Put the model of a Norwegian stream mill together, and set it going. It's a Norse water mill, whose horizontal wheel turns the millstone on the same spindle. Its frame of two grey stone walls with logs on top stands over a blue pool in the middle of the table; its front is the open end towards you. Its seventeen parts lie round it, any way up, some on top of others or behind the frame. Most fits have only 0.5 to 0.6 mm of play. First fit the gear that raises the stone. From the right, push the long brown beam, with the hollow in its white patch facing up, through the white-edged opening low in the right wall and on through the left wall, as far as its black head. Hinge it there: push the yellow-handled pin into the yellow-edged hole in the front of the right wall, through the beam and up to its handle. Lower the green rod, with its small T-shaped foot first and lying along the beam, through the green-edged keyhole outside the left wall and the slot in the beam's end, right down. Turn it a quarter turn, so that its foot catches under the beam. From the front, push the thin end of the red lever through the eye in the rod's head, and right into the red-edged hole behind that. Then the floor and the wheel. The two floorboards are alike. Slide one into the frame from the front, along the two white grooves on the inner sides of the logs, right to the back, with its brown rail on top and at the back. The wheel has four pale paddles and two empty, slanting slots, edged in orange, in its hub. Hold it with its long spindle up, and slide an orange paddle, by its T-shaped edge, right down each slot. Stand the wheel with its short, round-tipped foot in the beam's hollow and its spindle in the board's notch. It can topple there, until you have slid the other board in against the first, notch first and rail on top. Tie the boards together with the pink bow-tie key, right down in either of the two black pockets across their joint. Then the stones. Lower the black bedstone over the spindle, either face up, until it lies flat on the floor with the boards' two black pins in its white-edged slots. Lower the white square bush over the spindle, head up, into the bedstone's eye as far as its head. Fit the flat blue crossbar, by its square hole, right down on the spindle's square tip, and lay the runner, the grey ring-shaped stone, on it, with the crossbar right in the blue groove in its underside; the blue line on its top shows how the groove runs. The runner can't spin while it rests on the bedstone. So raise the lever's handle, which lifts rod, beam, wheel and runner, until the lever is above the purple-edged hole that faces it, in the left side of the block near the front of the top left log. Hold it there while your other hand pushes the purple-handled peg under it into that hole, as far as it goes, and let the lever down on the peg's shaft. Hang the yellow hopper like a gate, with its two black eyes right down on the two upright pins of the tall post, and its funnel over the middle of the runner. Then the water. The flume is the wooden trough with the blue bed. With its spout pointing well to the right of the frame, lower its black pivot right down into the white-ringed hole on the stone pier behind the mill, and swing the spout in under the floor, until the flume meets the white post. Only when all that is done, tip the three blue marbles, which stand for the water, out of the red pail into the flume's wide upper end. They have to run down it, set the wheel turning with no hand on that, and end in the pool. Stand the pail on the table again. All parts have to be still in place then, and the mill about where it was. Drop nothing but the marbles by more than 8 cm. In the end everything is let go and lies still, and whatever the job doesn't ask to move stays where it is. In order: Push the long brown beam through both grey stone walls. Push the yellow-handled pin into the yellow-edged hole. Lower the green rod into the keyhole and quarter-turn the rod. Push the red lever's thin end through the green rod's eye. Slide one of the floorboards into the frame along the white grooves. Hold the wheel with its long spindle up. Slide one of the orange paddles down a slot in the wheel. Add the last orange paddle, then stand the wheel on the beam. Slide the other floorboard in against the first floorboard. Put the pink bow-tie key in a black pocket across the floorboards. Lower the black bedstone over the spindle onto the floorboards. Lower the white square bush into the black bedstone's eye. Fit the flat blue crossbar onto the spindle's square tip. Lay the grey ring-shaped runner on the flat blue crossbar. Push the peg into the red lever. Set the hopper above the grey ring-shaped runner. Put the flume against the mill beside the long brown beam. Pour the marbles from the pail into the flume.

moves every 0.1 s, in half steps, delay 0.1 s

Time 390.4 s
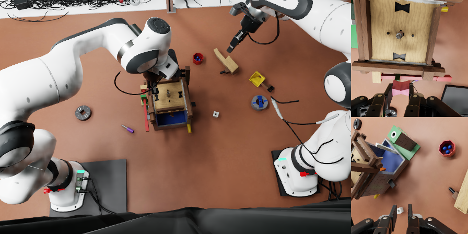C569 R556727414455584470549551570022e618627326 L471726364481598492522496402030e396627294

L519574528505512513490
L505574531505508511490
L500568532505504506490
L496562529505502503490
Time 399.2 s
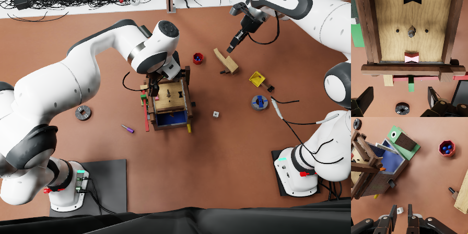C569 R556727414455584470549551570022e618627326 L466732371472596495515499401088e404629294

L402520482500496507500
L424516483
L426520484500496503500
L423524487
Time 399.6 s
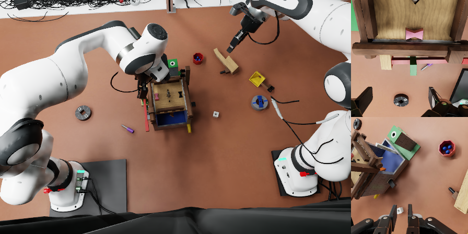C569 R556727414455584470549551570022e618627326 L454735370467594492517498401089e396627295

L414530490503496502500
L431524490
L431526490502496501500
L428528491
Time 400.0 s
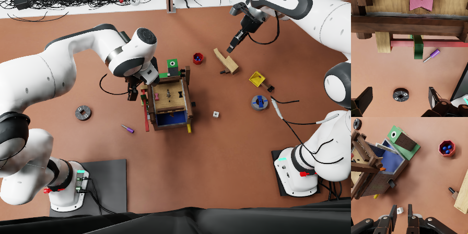C569 R556727414455584470549551570022e618627326 L442739369465593492518498402089e389625297

L416534494503496502500
L433528494e445494505
L431530493503496500500e446494504
L429532496502496501500
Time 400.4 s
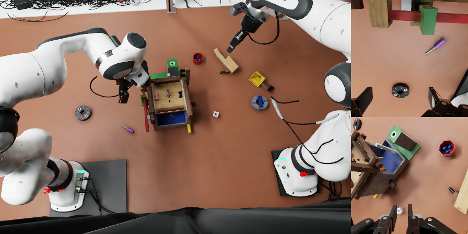C569 R556727414455584470549551570022e618627326 L432744368463592490520498402089e383625298

L419536497503496502500
L436528497
L435530495503498502500
L432532496
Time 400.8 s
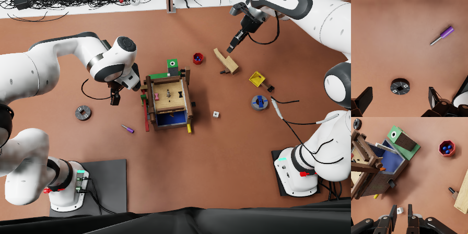C569 R556727414455584470549551570022e618627326 L421750368461591489521497402089e379624299

L421538498505496503500
L436532497
L435534495503496502500
L433538497
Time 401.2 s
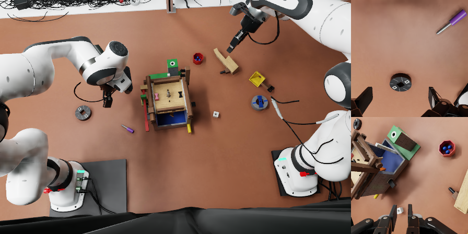C569 R556727414455584470549551570022e618627326 L411756367459590488522497403089e377624299

L423544497505496503500
L437534499
L435538498503496502500
L434544500504498505500
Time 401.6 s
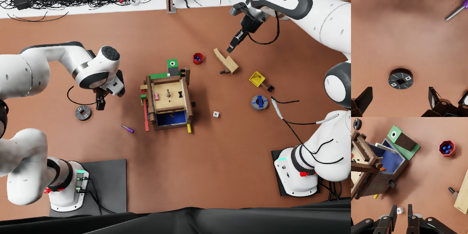C569 R556727414455584470549551570022e618627326 L401762367458590487524497403089e375624300

L424552500503498507500
L437544502503498507500
L437546502503500507500
L442546506503502507500
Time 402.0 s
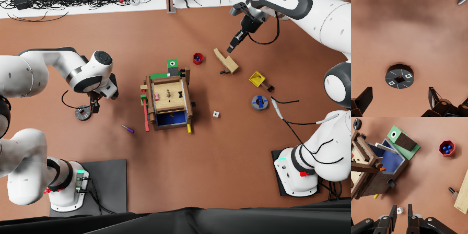C569 R556727414455584470549551570022e618627326 L392768365457589486527497404089e376624300

L442546506503502507500
L445544505501502508500
L458530507501502508500
L468526507503502507500
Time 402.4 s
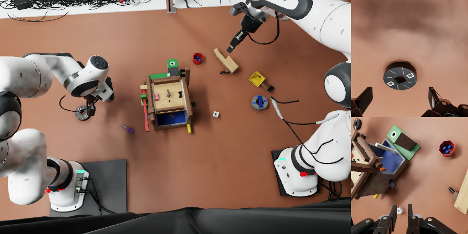C569 R556727414455584470549551570022e618627326 L385774365456589486527498404089e381625302

L475524507
L478524504
L478524504
L479522502499500502500
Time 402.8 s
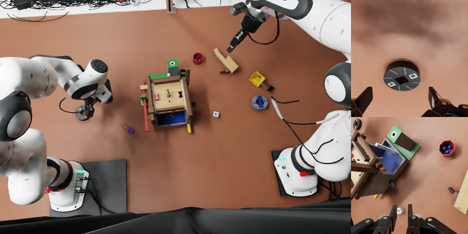C569 R556727414455584470549551570022e618627326 L382778365454588487527500404089e386626303

L482520502
L482520502
L484518501500500503500
L489514502
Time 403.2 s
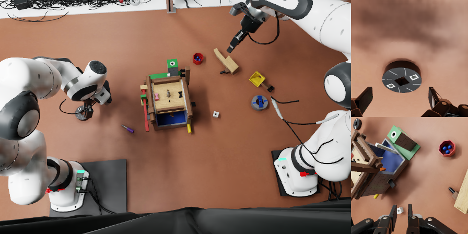C569 R556727414455584470549551570022e618627326 L380780365454588486527499404089e390627304

L493508503
L496506502
L498504503
L498504503
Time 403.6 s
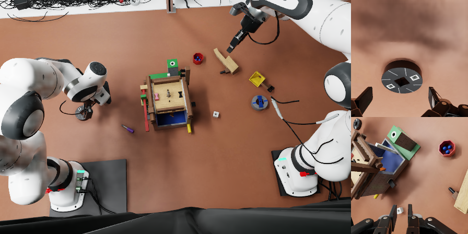C569 R556727414455584470549551570022e618627326 L379781365453587487527500404089e392628304

L498502503
hold
hold
hold
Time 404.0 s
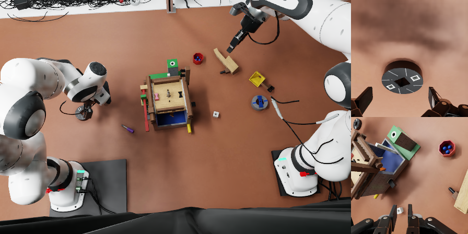C569 R556727414455584470549551570022e618627326 L379782365453587487527500404089e393628305

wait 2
L497504500
L496510499499500502500
L491516499
L488520499
L487520498
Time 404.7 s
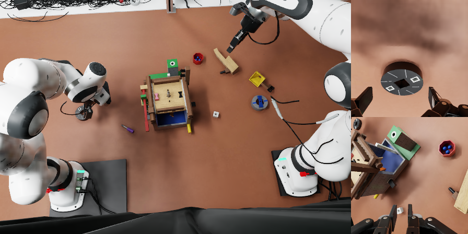C569 R556727414455584470549551570022e618627326 L378783365453587486527499404089e394629305

L487520498
L486518495
L487520494
L490516493
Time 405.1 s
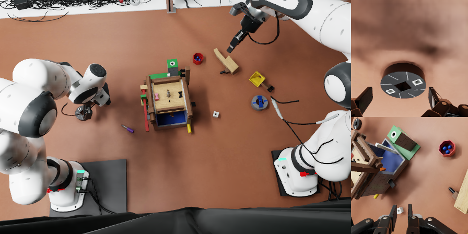C569 R556727414455584470549551570022e618627326 L377786365452587486527500404089e398630307

L493510493
L497506493
L499504494
L502502494
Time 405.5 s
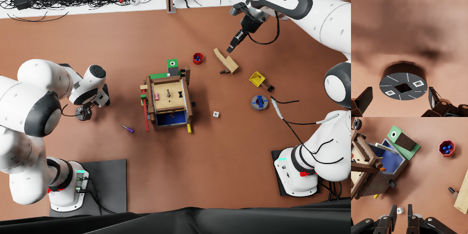C569 R556727414455584470549551570022e618627326 L376787365452587486527500404089e400631307

L500502493
L500502493
L501502496
hold
hold
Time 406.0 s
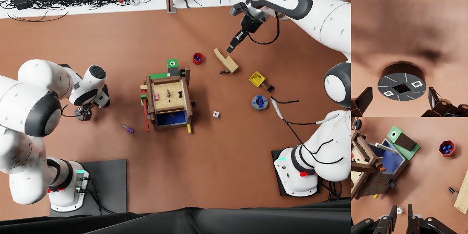C569 R556727414455584470549551570022e618627326 L376787364452587486527500404089e400631308

hold
L497506498
L494512498
L492512497
L490514498
L488514499
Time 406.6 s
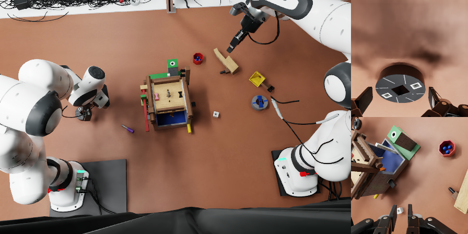C569 R556727414455584470549551570022e618627326 L375789364453587486527499404089e400632308

L490516500
L490514500
L490514500
L490514500
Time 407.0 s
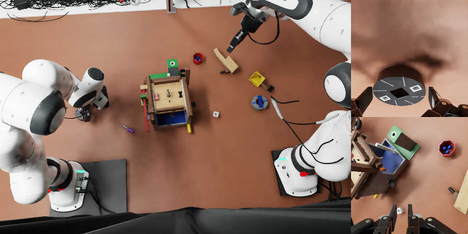C569 R556727414455584470549551570022e618627326 L374791363453587486527499404089e402633309

L492510501
L493506503
L496504502
L496502502
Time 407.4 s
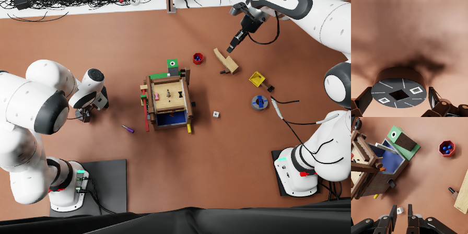C569 R556727414455584470549551570022e618627326 L374792363453587486527499404089e403634310

L498502503
hold
hold
hold
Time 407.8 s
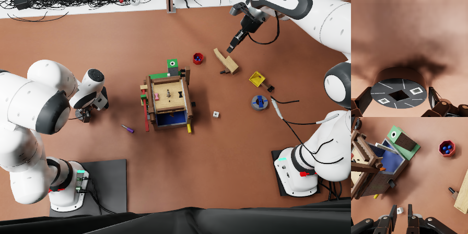C569 R556727414455584470549551570022e618627326 L373792363453587486527499404089e404634310

L500498503502500501460
L500498503502500501460
L500498503502500501460
L502492501502500501460e496496495
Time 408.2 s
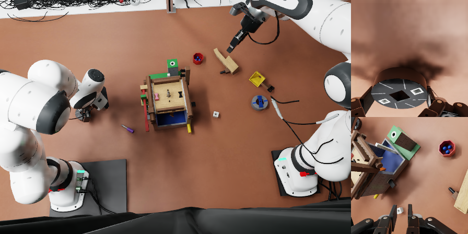C569 R556727414455584470549551570022e618627326 L373792363452587486527499404081e404634310

L502492501502500501460
L502492501502500501460
L502492501
L502492501
